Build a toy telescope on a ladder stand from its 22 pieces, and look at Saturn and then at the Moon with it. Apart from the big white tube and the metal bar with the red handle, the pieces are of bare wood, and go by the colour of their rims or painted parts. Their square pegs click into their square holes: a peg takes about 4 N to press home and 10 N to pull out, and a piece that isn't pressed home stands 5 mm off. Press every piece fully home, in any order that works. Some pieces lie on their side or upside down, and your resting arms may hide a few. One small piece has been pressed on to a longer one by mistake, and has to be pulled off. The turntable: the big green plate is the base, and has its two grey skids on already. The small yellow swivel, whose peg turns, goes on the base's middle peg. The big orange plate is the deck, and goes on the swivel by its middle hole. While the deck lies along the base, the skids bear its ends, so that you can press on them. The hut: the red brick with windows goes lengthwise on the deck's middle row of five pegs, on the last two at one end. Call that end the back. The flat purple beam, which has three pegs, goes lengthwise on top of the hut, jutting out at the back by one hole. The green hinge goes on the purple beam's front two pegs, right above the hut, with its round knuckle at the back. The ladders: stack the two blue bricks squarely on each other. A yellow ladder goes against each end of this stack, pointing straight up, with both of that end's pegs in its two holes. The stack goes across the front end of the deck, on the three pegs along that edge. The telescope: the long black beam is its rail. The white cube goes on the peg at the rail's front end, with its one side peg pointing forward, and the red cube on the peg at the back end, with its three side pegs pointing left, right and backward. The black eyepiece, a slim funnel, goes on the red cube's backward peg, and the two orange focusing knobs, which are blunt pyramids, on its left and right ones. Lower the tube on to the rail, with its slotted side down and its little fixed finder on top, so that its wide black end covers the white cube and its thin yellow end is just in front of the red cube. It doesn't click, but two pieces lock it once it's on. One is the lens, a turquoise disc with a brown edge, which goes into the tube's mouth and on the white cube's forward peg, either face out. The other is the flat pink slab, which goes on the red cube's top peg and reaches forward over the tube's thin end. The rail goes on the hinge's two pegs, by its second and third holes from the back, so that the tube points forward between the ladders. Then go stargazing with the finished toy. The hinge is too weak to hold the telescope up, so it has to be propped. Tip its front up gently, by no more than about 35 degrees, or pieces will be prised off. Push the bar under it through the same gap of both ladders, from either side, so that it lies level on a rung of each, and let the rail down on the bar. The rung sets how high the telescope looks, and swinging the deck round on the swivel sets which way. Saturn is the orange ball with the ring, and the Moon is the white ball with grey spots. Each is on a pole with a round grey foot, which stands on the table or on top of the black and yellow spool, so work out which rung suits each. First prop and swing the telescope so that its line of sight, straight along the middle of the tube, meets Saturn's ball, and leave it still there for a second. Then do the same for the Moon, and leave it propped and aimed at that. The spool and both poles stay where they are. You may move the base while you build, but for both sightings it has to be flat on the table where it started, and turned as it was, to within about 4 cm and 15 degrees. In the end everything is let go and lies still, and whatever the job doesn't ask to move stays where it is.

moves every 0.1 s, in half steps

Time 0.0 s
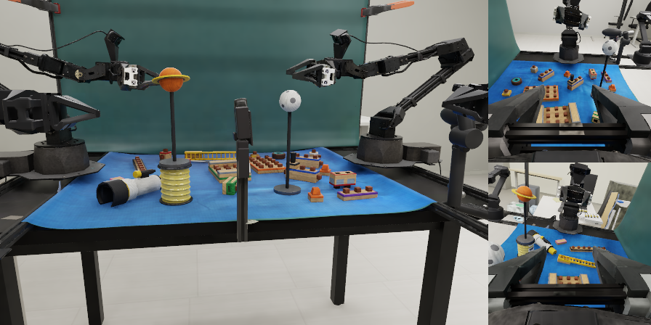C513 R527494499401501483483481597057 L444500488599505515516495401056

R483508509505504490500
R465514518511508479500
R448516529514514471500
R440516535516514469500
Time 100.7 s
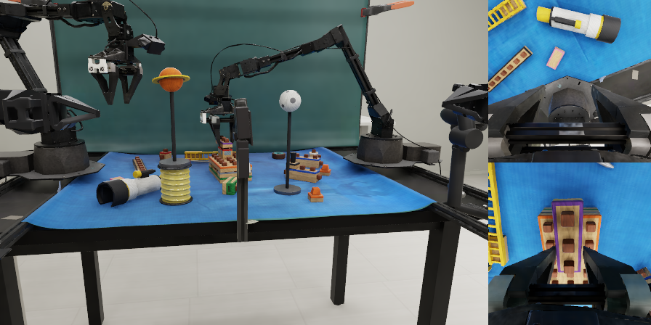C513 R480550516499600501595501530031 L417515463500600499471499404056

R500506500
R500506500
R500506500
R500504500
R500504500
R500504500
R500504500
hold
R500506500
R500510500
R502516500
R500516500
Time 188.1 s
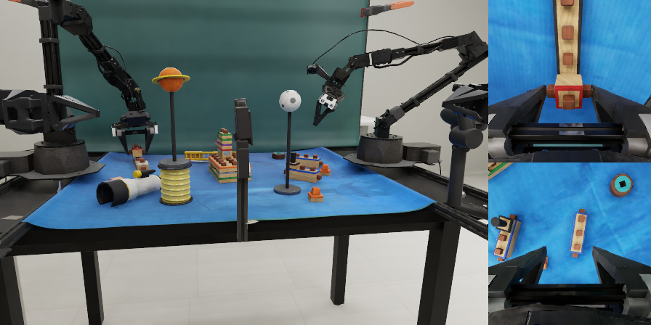C513 R553533528453587516529498596056 L401564542502600501407502464052

L502508496
L502506496
L502506496
L502506496
L502506496
L502506496
L502506496
L502506496
L502506496
L502506498
L502506496
L504506496
L506506494
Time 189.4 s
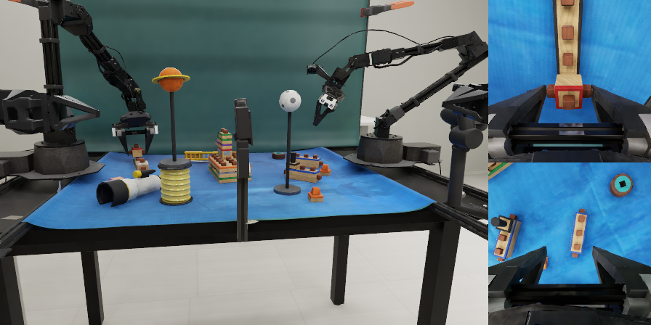C513 R553533528453587516529498596056 L401564542502600501407502463052

L506506494
L506504494
L502502498
hold
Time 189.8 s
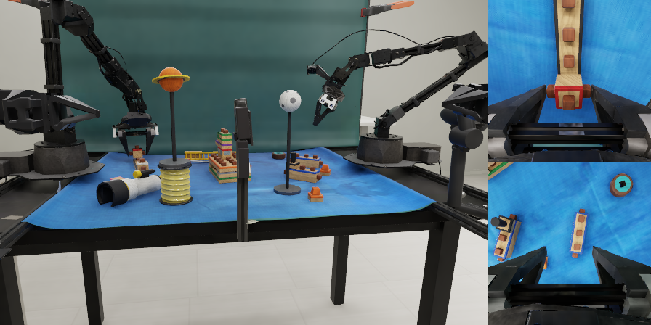C513 R553533528453587516529498596056 L401565541501600500407501464052

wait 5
L502504498
L502508500
L500512500
L500514500
L498516500
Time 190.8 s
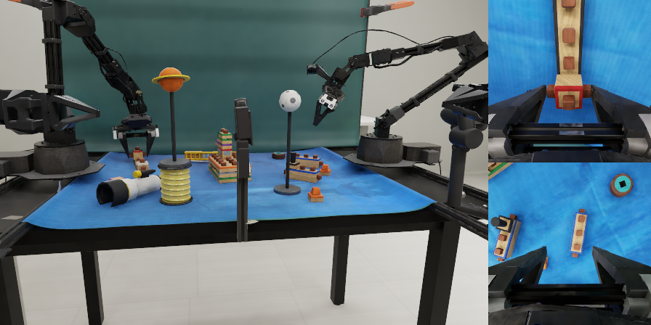C513 R553533528453587516529498596056 L402566541501600500407501464052

L500514502
L498512500
L498510500
L498510500
L498510500
L498510500
L498510500
L498504500
L498496500
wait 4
L498498500500500500514
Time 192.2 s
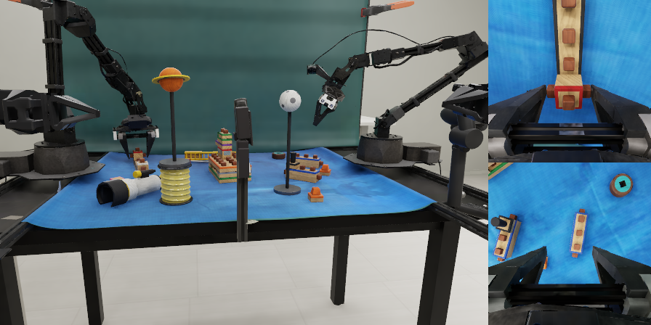C513 R553533528453587516529498596056 L402567541501600500407501464052

L498498500500500500505
hold
hold
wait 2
R496510506495504488500 L500480502
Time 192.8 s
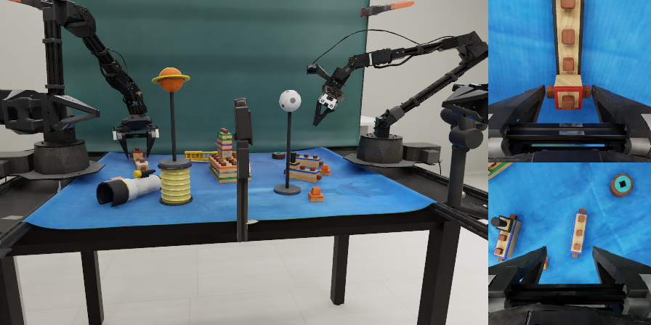C513 R553534528454587516529498596056 L401566541501600499407501464055

R491520512491508477500 L504462502
R487528517490512469500 L510446495
R485530519488512467500 L518436495
R487526519490512471500 L535440478502498498500
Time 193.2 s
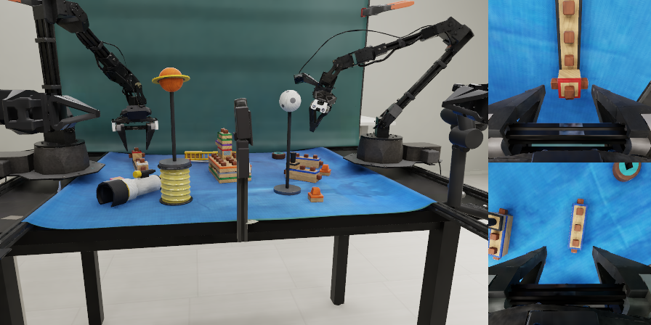C513 R551540530471595512534498594056 L402558539501600499407500463056

R489524517491512477500 L548446463
R489522515491510479500 L557450455502498498500
R491524516491510479500 L553454449
R491528516491510479500 L549456445502498498500
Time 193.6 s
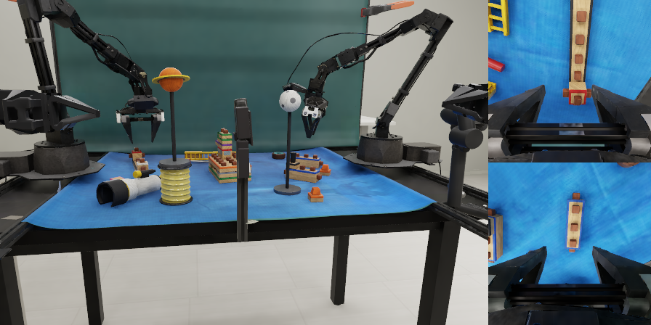C513 R550545532486599507538498593056 L410550530501600499408500460056

R491528514491510479500 L547458443
R493532514493510482500 L540462438502498500500
R495536512493510484500 L536462434500496500500
R497538512493508486500 L532464432
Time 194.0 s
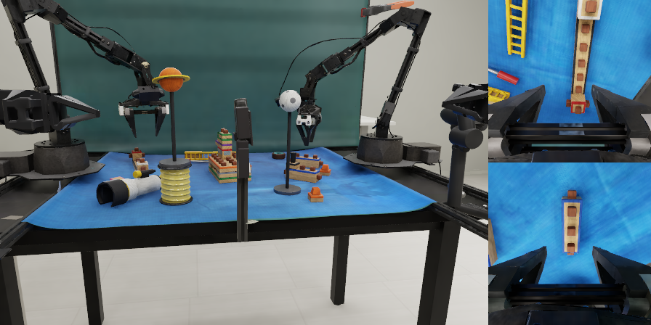C513 R549552534499600503542498591056 L417544518501600499409501458056

R495522510496506492500 L524466429500498500500
R496504508 L518466427
R498496504 L516466427500498500500
R496494504 L508468424500498500500
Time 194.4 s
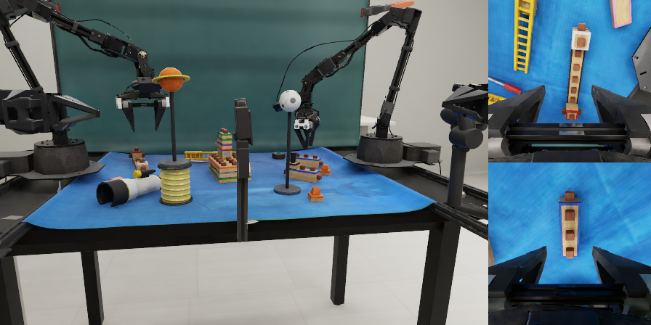C513 R549555534502600501543498590056 L419537505501600500411501455056

R498494504 L500470422500496500500
R498494504 L498470424
R498494504 L492472423500498502500
R500494502 L486472423500496500500
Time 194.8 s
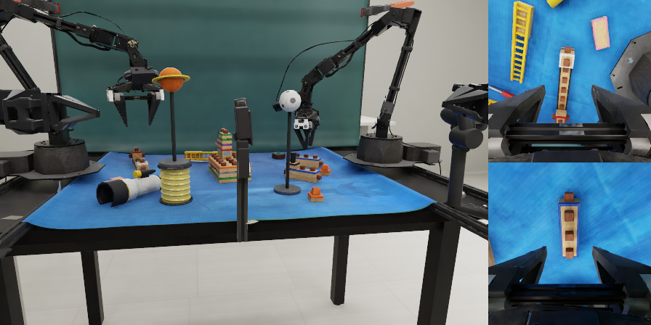C513 R549555535502600501544498590056 L418532491502600500412501452056

R498494502 L480474425
L476476427500496502500
L472480426500494502500
L470482430500494502500
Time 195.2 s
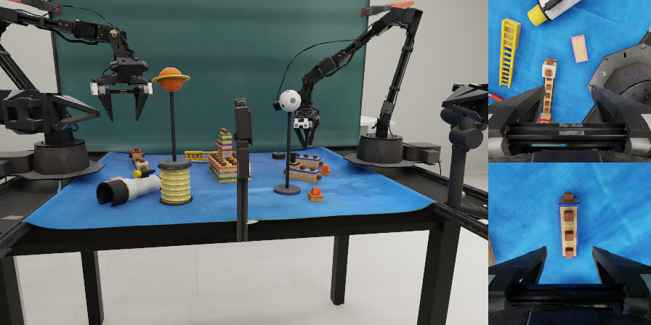C513 R548554535501600502544498590056 L413527478502600500415501447056

L468484430500494502500
L466488430500492502500
L473494442500494502500
L473502440500490502500
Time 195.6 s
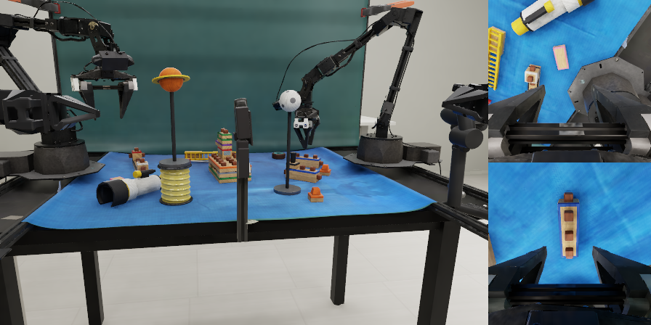C513 R548554535501600502544498590056 L407525467502600499419501442056

L474506434500484502500
L483506451500492502500
L495516450500492502500
L503524448502484502500
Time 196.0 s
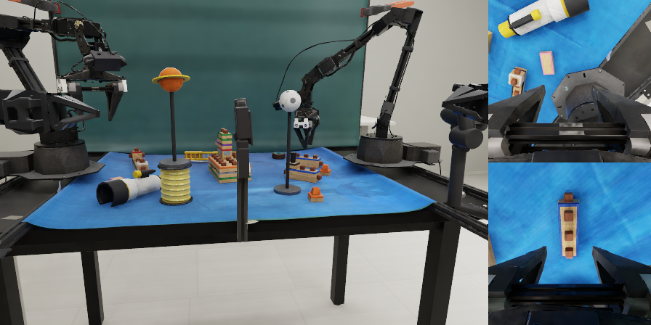C513 R548554535501600502544498590056 L404526458501600499425500434056

L503526442502486502500
L502518460
L508520470502494500500
L510522472502494502500
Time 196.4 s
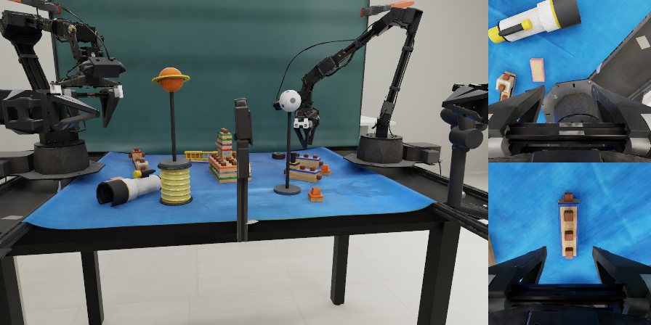C513 R548554535501600502544498590056 L404530451501600499429500429056

L510524470502496502500
L509520476502496502500
L509518480
L509516482500496500500
